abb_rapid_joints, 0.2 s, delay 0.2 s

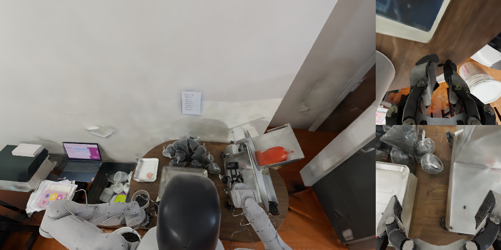R joints -68 -40 80 -135 -50 31 75, 456 -248 278, 80 11 -58, 15 -99 2, 120. L joints -7 -18 47 -133 31 9 -41, 213 228 34, 11 -21 -97, -86 -50 1, 8. Camera -42 -8 1214, 69 4 -72, 8 -100 2
T_ROB_R: MoveAbsJ [-67.9,-40.1,80.0,-134.9,-49.9,30.9,74.7], vmax, fine, tool0;
T_ROB_R: g_MoveTo 120.2;
T_ROB_L: MoveAbsJ [-7.2,-18.1,47.2,-133.0,30.6,9.5,-41.1], vmax, fine, tool0;
T_ROB_L: g_MoveTo 8.2;

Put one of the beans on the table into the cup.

T_ROB_L: MoveAbsJ [-9.2,-16.5,46.6,-134.8,29.8,9.3,-43.6], vmax, fine, tool0;
T_ROB_L: g_MoveTo 0.0;
